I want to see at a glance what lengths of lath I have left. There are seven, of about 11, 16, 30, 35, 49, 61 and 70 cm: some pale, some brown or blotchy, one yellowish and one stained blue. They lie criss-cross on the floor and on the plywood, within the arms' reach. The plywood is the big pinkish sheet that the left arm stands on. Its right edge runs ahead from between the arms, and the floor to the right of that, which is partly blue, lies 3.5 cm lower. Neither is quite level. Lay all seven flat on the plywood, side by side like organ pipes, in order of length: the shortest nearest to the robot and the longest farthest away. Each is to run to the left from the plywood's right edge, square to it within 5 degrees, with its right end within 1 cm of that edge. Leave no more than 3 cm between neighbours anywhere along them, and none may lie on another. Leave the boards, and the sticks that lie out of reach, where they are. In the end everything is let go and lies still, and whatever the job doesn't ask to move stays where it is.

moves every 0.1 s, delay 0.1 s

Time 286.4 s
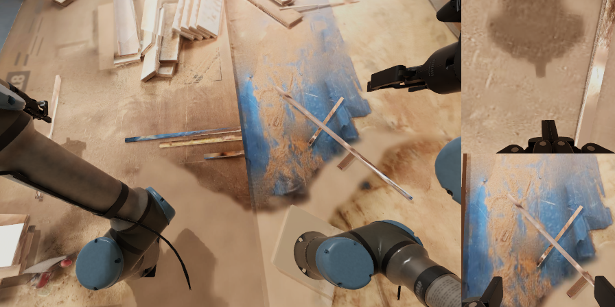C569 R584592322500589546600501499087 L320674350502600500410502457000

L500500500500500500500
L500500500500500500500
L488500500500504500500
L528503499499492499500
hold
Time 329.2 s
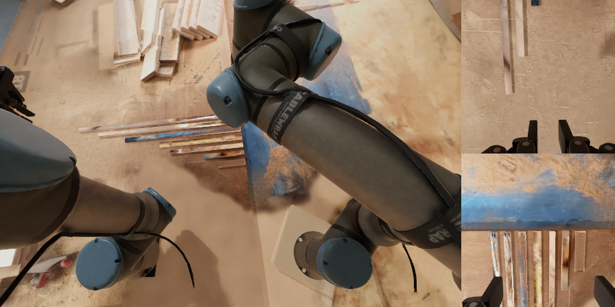C569 R508628336500600500510500401087 L337635328501600500510500401023

R505499501
R502499500
hold
hold
hold
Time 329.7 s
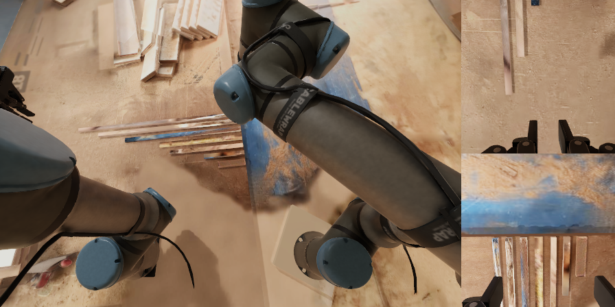C569 R510628337500600500510500401087 L337635328501600500510500401023

hold
hold
hold
hold
hold
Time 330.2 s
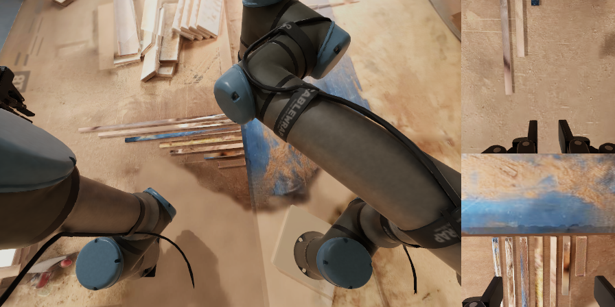C569 R510628336500600500510500401087 L337635328501600500510500401023

hold
hold
hold
hold
hold
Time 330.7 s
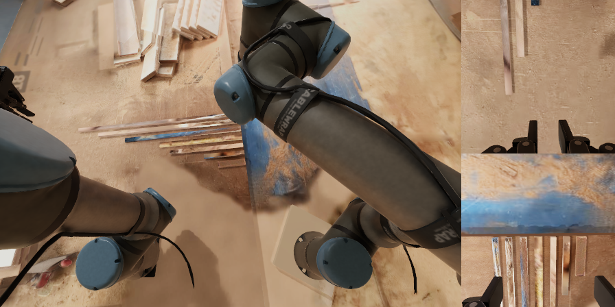C569 R510628336500600500510500401087 L337635328501600500510500401023

done
